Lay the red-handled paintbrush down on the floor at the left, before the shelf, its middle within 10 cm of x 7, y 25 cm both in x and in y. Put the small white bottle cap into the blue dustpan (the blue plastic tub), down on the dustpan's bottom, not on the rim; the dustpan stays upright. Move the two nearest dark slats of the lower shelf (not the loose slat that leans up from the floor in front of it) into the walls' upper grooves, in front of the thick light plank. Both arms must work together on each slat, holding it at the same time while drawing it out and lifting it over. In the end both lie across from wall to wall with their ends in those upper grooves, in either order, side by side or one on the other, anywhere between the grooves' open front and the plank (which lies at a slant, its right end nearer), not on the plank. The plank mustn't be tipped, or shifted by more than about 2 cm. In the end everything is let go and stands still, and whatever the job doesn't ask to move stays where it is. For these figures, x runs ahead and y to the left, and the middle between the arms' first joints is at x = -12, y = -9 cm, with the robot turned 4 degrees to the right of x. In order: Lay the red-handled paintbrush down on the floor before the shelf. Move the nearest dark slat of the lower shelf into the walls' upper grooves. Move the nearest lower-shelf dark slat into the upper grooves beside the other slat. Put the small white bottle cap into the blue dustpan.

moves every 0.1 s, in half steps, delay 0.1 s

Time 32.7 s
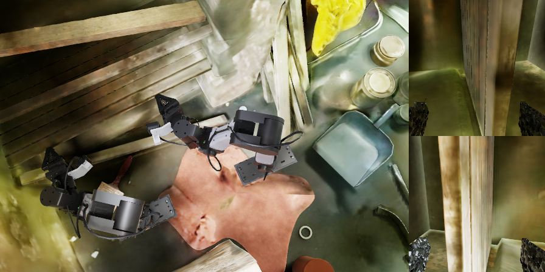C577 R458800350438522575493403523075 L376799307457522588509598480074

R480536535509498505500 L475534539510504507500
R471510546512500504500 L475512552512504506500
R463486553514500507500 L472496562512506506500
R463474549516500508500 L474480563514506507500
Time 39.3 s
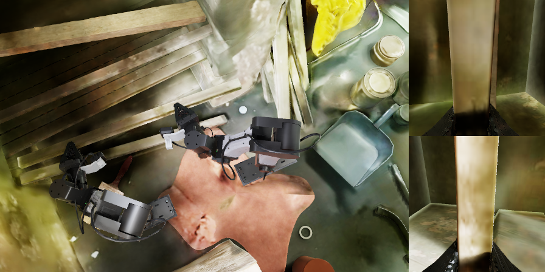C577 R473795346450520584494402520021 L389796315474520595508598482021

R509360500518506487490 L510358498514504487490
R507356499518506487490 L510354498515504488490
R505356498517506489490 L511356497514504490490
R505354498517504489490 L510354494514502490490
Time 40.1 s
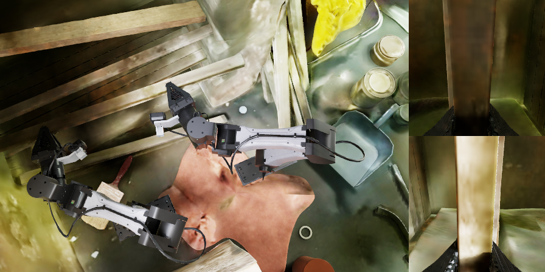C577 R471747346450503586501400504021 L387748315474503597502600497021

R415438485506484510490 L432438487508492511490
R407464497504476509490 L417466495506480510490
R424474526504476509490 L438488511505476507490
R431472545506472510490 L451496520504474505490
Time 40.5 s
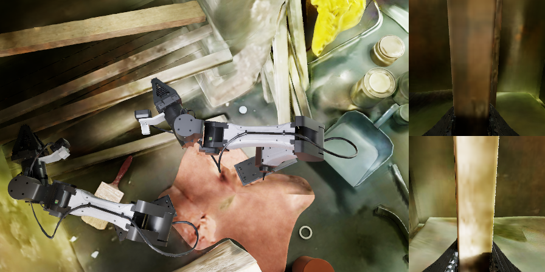C577 R461742346448501586502400502021 L377742314473501596501600500021

R449488550504476509490 L467498524504478505490
R463506546503482506490 L476504524504482505490
R475512523503488504490 L483514511505486503490
R485518508502492501490 L487522502504490502490
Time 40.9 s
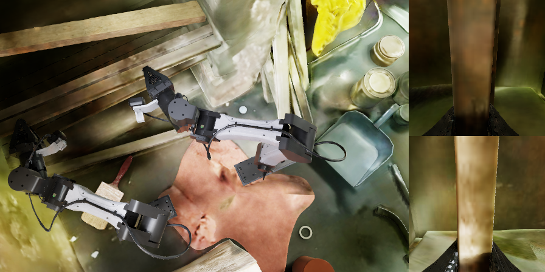C577 R455744356443500582502400502021 L374744319467500594500600500021

R490514497502494501490 L493518496503492499490
R490512497502494501490 L493510496502492501490
R495506497499496502490 L496506495501494503490
R500500496499498502490 L501500494501496503490
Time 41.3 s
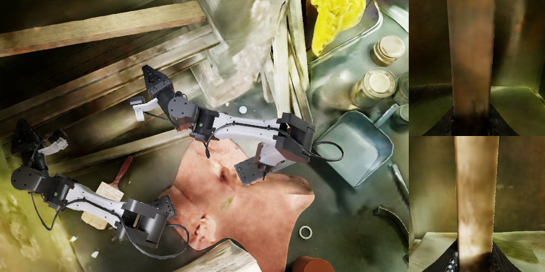C577 R455745357443500582502400501021 L373746319466499594501600501021

R500500496 L501500494
R497500496 L500500496
R497500496 L500500496
R497500496 L498500495
R497500496 L498500495
R497500496 L500500496
R498500495 L498500495
R497500496 L498500495
L500500496
R499500497 L500500496
L498500495
L500500496
R497500496 L500500496
R497500496499498502540 L498500495499496502540
R499500497499498502540 L500500496499496502540
R499500497499498502540 L500500496499496502540
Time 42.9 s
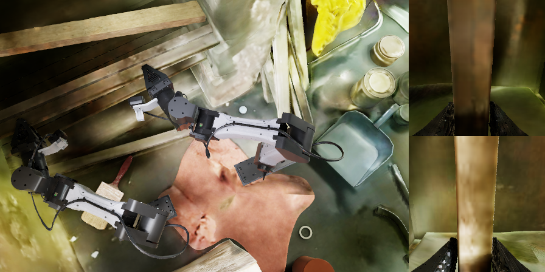C577 R455745357443500582502400501044 L373746319466499594501600501043

R499500497499498502512 L498500495499496502512
R499500497499498502506 L498500495499496502506
R497500496 L500500496
L500500496
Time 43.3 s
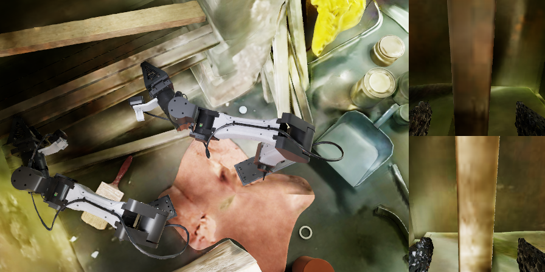C577 R455745357443500582502400501070 L373746319466499594501600501069

R499498497 L500500496
R514506491498504499500 L515510488498504499500
R527514487497508496500 L531518480497510494500
R543514469494510499500 L544522455497512494500
R553508451492510503500 L548524430497510492500
R544538433485502503495 L542526416497506492500
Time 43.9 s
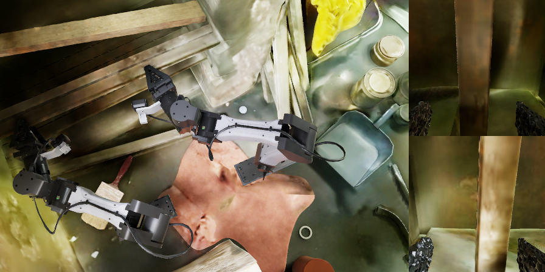C577 R458748354444501583500400502070 L376746315469499595500600501069

R533576427479498498495 L536526417497502489500
R509626444468492492488 L525526439498500487500
R486652461461488489491 L517528459498500487500
R494668486455496490492 L506524480498500490500
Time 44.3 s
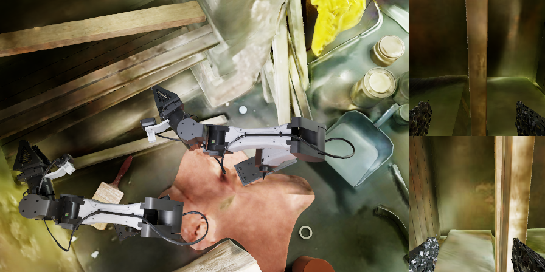C577 R461758343440509580501401512059 L379745302467498594497600501069

R498684495452500488500 L496518491499496493500
R518696500448508487500 L496516495499496493500
R532694508446516487500 L496516495499496493500
R553688512445524489500 L496518495499496493500
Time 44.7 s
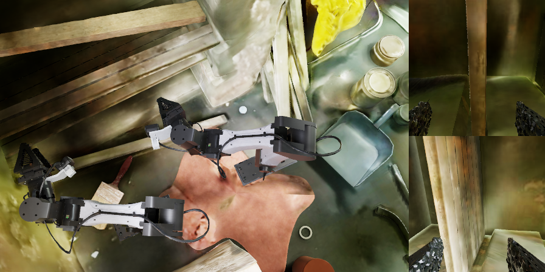C577 R462785342442529577496406533054 L380745301467498594497600501069

R567684515444532491500 L496518495499496493500
R587678514446540492500 L496516495499496493500
R601672514447546493500 L496518495499496493500
R616662511449554494500 L496518495499496493500
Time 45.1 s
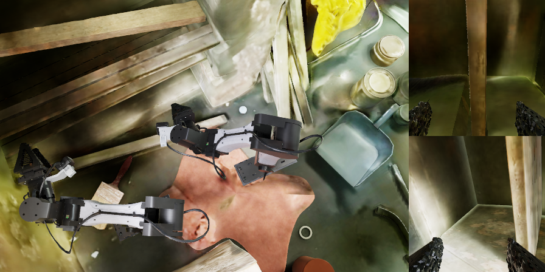C577 R472812345456551574499417556054 L380745301467498594497600501069

R629656508450560496500 L496516495499496493500
R638640504453568500500 L496516495499496493500
R644632501455574504500 L496516495499496493500
R643614498462584512500 L496516495499496493500
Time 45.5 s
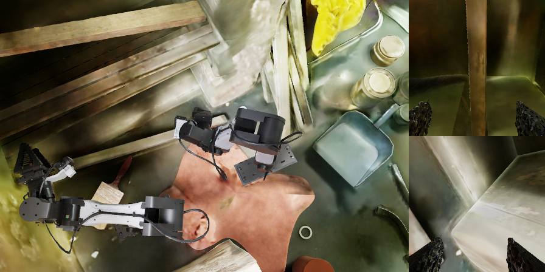C577 R491834348479568570519432571054 L380745301467498594497600501069

R642604495468592517500 L496518495499496493500
R637588493476598524500 L496516495499496493500
R633576492482602527500 L497516496499496493500
R618562494491602531500 L497516496499496493500
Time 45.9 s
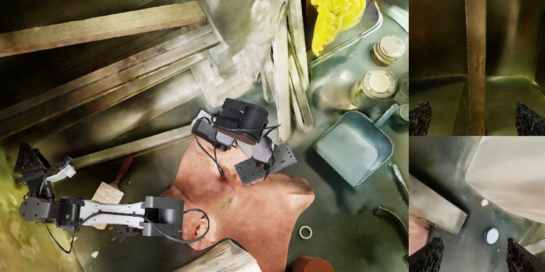C577 R514850349505578562555446564054 L380745301467498594497600501069

R605554494496602534500 L497516496499496493500
R573546507506600541500 L497516496499496493500
R552540518512600547500 L497516496499496493500
R534536525517596549500 L497514496499496493500
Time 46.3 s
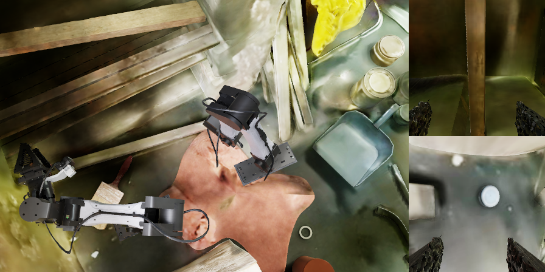C577 R529858351521582554588461526054 L380746301467499594498600501069

R523534530520594553500 L497510496
R517536532521588551500 L497504496
R514538530519584550500 L497502496
R509536525514568541500 L497502496
